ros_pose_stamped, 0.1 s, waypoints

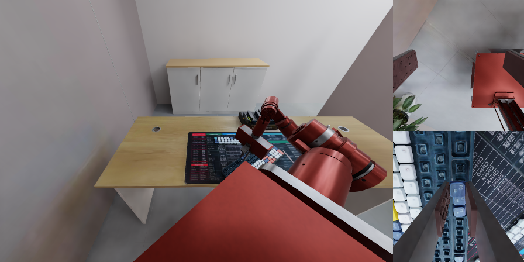R 282 -526 58, 11 -1 -99, 99 -8 11, 15. L 445 412 78, -2 0 -100, 0 -100 0, 94. Base. Head -40 40. Camera 93 -36 631, 59 -49 -64, -65 -76 0
right_pose: {position: {x: 0.2819, y: -0.5259, z: 0.0585}, orientation: {x: 0.733, y: 0.677, z: 0.039, w: 0.042}}
right_gripper: {position: 0.0155}
left_pose: {position: {x: 0.4452, y: 0.4119, z: 0.0778}, orientation: {x: 1.000, y: 0.000, z: -0.008, w: 0.002}}
left_gripper: {position: 0.0940}
base: {forward: 0.0000, left: 0.0000, turn_left: 0.000}
head: {pan: -0.696, tilt: 0.698}

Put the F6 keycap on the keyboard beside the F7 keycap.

right_pose: {position: {x: 0.2829, y: -0.5267, z: 0.0574}, orientation: {x: 0.734, y: 0.676, z: 0.038, w: 0.042}}
right_gripper: {position: 0.0000}
left_pose: {position: {x: 0.4455, y: 0.4117, z: 0.0781}, orientation: {x: 1.000, y: -0.001, z: -0.008, w: 0.003}}
base: {forward: 0.0000, left: 0.0000, turn_left: 0.001}
head: {pan: -0.695, tilt: 0.696}
